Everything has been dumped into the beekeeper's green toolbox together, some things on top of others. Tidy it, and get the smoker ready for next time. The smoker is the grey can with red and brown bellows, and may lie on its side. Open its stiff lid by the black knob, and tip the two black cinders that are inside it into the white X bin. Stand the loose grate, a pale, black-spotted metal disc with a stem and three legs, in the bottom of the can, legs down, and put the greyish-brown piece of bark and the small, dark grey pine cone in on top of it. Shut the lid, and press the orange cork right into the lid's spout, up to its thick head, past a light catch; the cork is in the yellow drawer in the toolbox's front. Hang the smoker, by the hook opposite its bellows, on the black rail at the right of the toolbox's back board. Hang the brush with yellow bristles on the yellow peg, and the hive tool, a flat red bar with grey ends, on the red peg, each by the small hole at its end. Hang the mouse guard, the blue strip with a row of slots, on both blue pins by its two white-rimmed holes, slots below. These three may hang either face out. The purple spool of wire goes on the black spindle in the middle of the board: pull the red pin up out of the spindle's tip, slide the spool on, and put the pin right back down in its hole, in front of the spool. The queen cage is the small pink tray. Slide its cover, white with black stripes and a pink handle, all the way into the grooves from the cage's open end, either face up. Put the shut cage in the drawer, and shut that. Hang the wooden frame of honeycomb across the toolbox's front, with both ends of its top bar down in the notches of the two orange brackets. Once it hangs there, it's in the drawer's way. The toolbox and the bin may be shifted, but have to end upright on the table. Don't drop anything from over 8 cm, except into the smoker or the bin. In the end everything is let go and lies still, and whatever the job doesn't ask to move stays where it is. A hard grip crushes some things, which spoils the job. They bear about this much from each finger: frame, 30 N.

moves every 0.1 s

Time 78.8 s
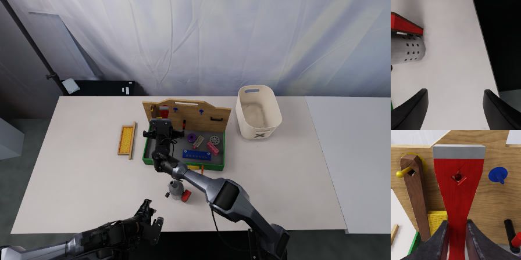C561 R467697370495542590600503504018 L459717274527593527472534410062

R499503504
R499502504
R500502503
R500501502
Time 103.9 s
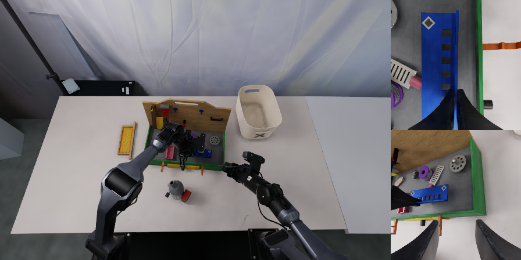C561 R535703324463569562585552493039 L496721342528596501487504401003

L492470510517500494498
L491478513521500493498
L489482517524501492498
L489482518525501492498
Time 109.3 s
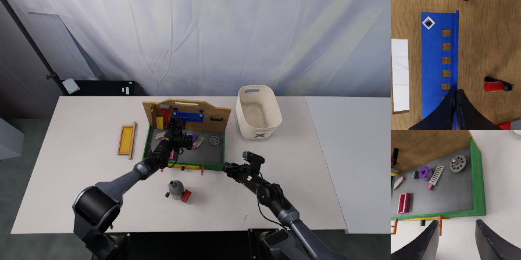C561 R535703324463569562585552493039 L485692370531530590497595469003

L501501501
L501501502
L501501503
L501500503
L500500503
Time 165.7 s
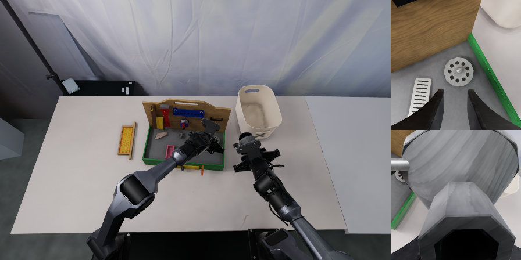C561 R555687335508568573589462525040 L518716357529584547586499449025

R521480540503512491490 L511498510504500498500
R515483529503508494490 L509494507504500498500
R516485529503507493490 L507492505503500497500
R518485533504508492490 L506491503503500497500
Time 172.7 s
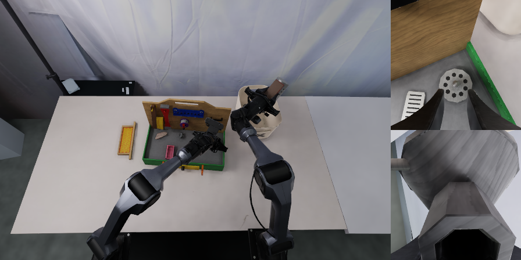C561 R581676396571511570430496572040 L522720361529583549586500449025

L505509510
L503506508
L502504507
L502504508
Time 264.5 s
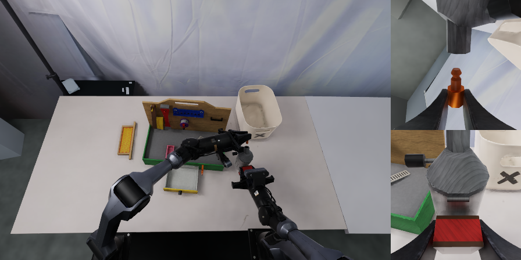C561 R552711324485550585599501517040 L550680346594513532467556576017

L499501496
L499501496
L499499496
L499496497
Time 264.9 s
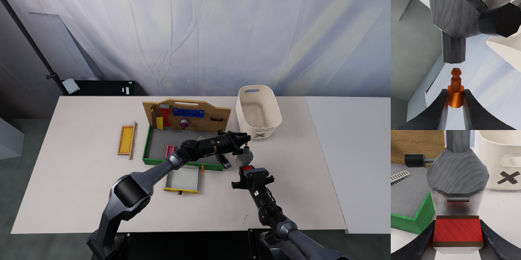C561 R552711324485550585599501517040 L550682345594513532467555576017

L499495497
L499494498
L499494498
L499493498
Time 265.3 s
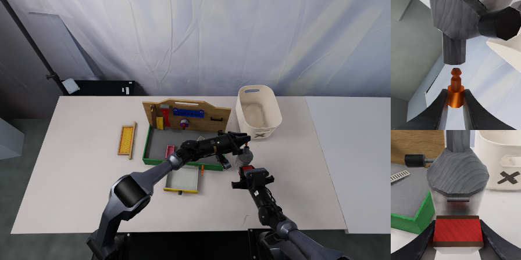C561 R552711324485550585599501517040 L550682345594513531467556576017

L500494498
L499494499
L499495499
L500495499
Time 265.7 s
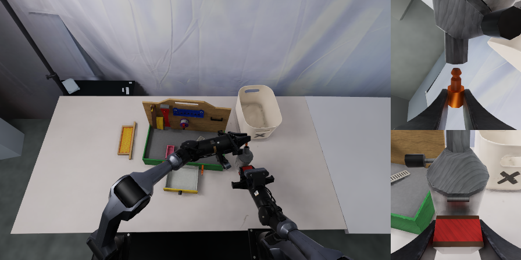C561 R552711324485550585599501517040 L550681345594512531468556576017

L500496500
L500498500
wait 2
L501502500
L502505499
L502506499
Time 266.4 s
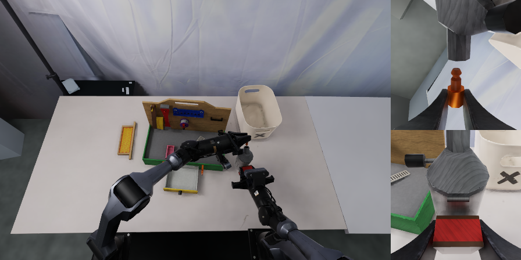C561 R552711324485550585599501517040 L550680345594511531468556577017

L502506499
L501507499
L501507500
L500507500
L500507500
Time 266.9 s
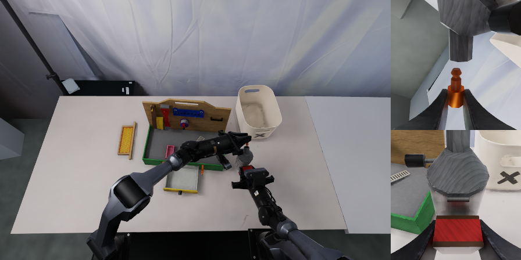C561 R552711324485550585599501517040 L550680344594511531468555577017

L500507500
L501505500
L501504500
L500502500
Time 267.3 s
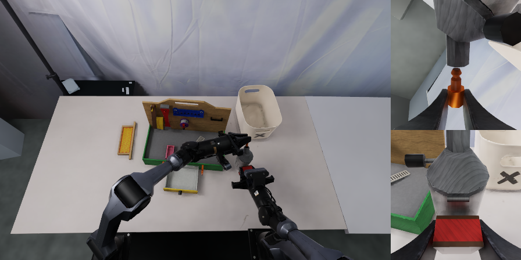C561 R552711324485550585599501517040 L550682344594512531468556577017

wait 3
L500501500
L500502500
L500502500
hold
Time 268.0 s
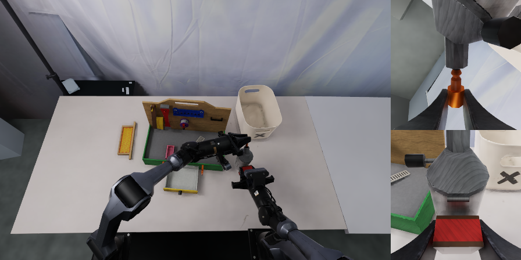C561 R552711324485550585599501517040 L550682344594512531468556577017

L501503498
L501505497
L501506496
L501506495
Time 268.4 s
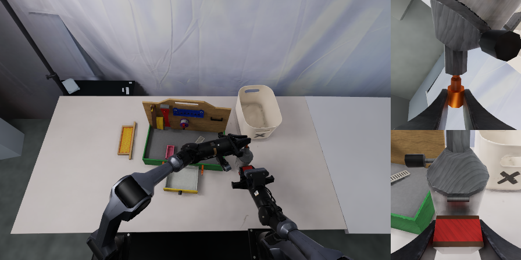C561 R552711324485550585599501517040 L550684343594512531468556576017

L501504496
L501502498
hold
hold
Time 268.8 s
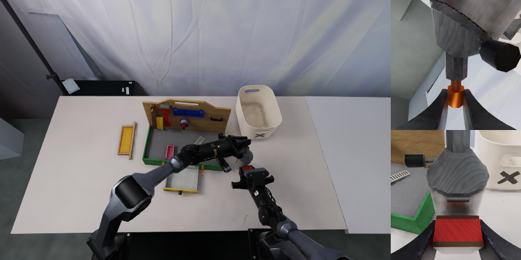C561 R552711324485550585599501517040 L551684343594512531468556577017

hold
L500501499
L500502499
L500505497
L501507496
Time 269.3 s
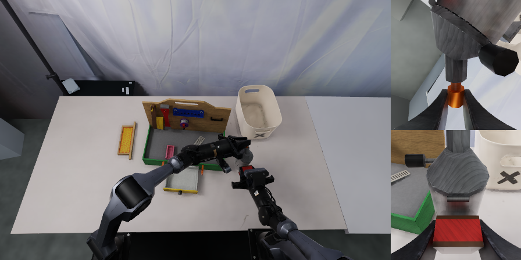C561 R552711324485550585599501517040 L551685342594512531468556577017

L501509495
L501510495
L500508497
L501510496
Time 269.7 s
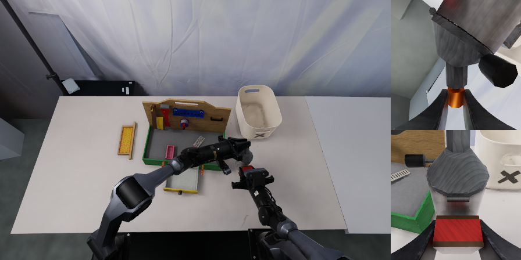C561 R552711324485550585599501517040 L551686341594510532468556577017

L501512495
L501512496
L501512498
L501512500
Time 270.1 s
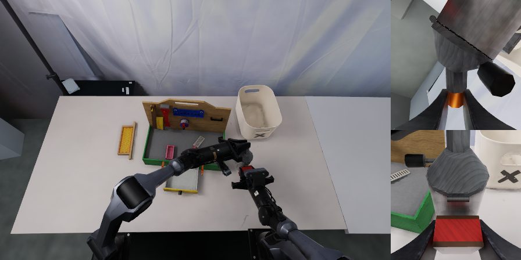C561 R552711324485550585599502517040 L551687341594510532469556577017

L500512500
L500512501
L500513501
L500512501
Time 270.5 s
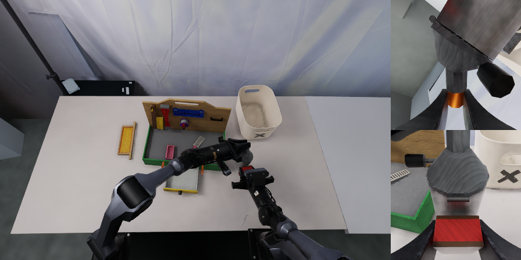C561 R552711324485550585599502517040 L551687341595509531469556577017

L500512501
L500512501
L500512501
L500512501
L500511501
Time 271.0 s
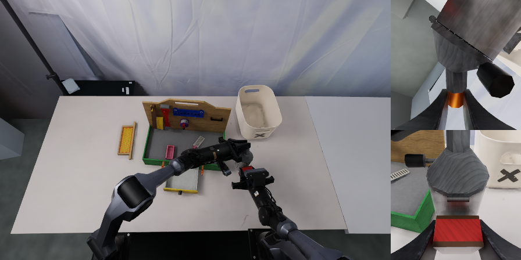C561 R553712324485551585599502517040 L551688341595509531470556577017

R499498502 L499510501
R499498502 L499509501
R499498502 L499508501
R500497502 L499507501
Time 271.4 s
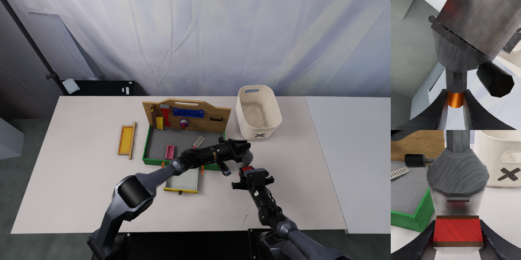C561 R553712324485551585599502517040 L551688341595509531470556577017

R500497502 L499506501
R500497502 L499505501
R499497502 L500504500
R499497502 L500504500
R499497501 L500503500
R500497501 L500503500
R500497502 L500503500
R500497502 L500503500
R500497501 L500502500
R500497501 L500502500
R500497501 L500502500
R500498501 L500502500
R499498501 L500502500
R499498501 L500502500
R500498501
R500498501
R500498501
R500498501 L500503500
R500498501 L500505499
L500506498
L500507498
L500507498
L500507497
L500507497
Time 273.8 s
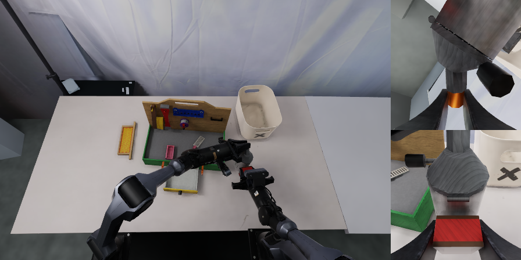C561 R553712324485551584599501517040 L551689341595509531469556577017

L500507497
L500507498
L500507497
L500507497
L500507497
L500507498
L500507497
L500507497
L500507497
L500507498
L500508497
L500510496
L500511496
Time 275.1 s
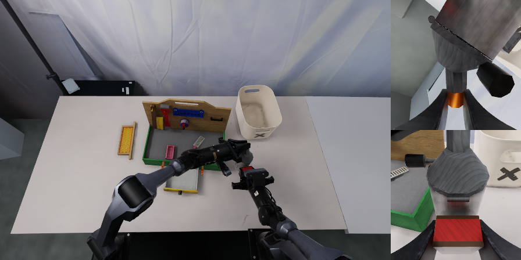C561 R553712324485551584599501517040 L551689341595508532469556577017

L501512495
L501512495
L501511495
L501512495
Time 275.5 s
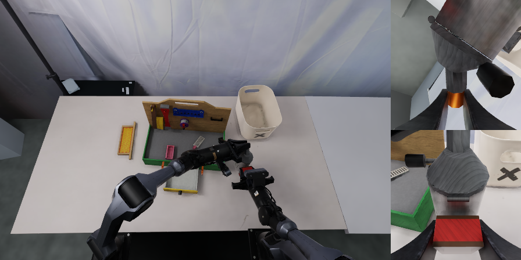C561 R553712324485551584599501517040 L551689341594508532469556577017

L501512495
L501512495
L501511495
L501512495
L501512495
L501512495
L501512495
L501512495
L501512495
L501512495
L501508496
L501504496
L500501497
L500497498
L500494499
L500491499
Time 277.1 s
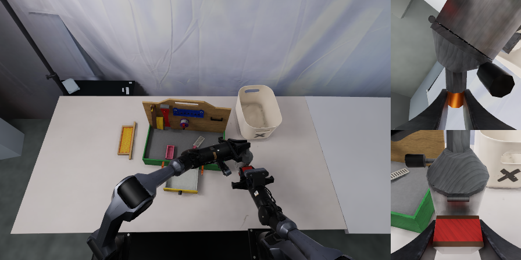C561 R553712324485551585599502516040 L551688341594510532468556576017

L500492498
R501503499 L500495498
R501504498 L500496498500501499514
R501503498 L500495497500501499514
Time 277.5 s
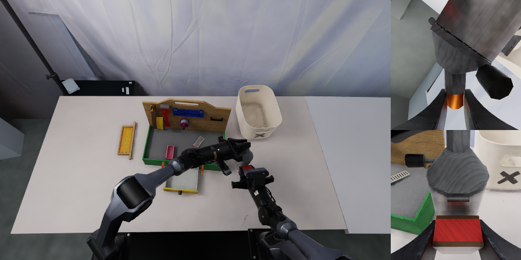C561 R552711325485549586599502517040 L551688342594511532467556576023

R501504498 L500496497500501499511
R501506497 L502494495
R501506497 L502494495
R501505497 L501494496
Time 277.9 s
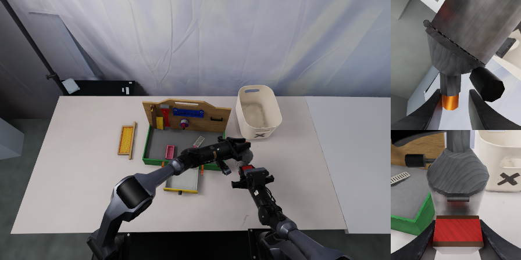C561 R552711325485549586599502517040 L550688342594511533467556576029

R501505497 L501495496
R500505497 L493485501
R500505498 L485475506
R501505498 L478467510
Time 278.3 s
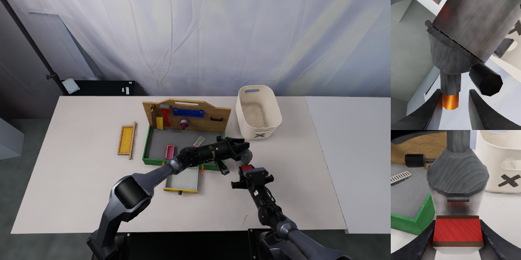C561 R552710325484548586598500518040 L549688341594514531467556576029

R502505498 L474458515
R502507497497501501490 L480462514501499496500
R502509495496501500490 L486466513501498495500
R501512494495500499490 L492468509502498493500
